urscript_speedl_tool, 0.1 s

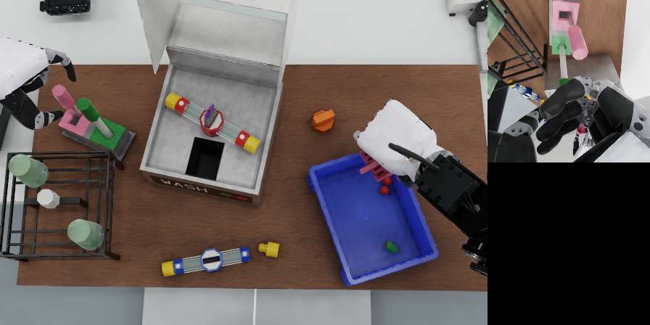R 187 821 227, -10 99 -7, -66 -2 75, 54, tips -57 104 188, -61 178 204, -63 120 151, -83 124 141, -103 129 132. L -278 742 303, 58 81 -11, 31 -9 95, 46, tips 35 107 188, 38 187 198, 43 127 147, 64 131 139, 85 135 132. Camera 976, -3 96 26, 100 3 0

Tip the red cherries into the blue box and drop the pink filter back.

speedl(in_tool([0.055, 0.033, -0.005, -0.24, 0.44, 0.18]), a=5) # right
rq_move(229) # right
set_thumb([0.000, 0.000, 0.000]) # right
set_index([0.000, 0.000, 0.000]) # right
set_middle([0.000, 0.000, 0.000]) # right
set_ring([0.000, 0.000, 0.000]) # right
set_little([0.000, 0.000, 0.000]) # right
speedl(in_tool([-0.090, -0.015, 0.055, 0.16, 0.28, 0.04]), a=5) # left
rq_move(98) # left
set_thumb([-0.001, -0.014, 0.000]) # left
set_index([-0.002, 0.018, -0.002]) # left
set_middle([0.000, 0.000, 0.000]) # left
set_ring([0.000, 0.000, 0.000]) # left
set_little([0.000, 0.000, 0.000]) # left
